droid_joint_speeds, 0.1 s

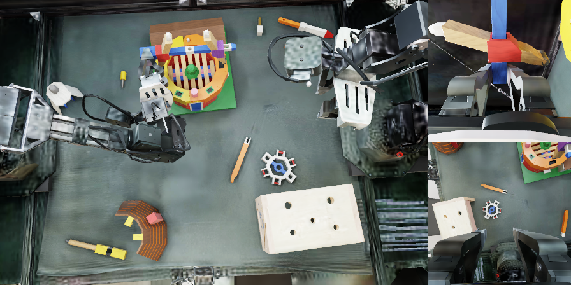R joints -4 -27 7 4 97 6, 0 -223 339, -4 22 -98, 99 -15 -7, 37. L joints -6 27 11 76 106 140, 169 97 211, 96 27 -1, -1 -1 -100, 17. Camera -191 -26 901, 23 -2 -97, -5 -100 0

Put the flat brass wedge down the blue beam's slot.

[0.03, -0.29, 0.42, -0.05, 0.10, -0.17, 0.36, -0.01, 0.11, 0.01, -0.04, -0.03, -0.13, 1.00]
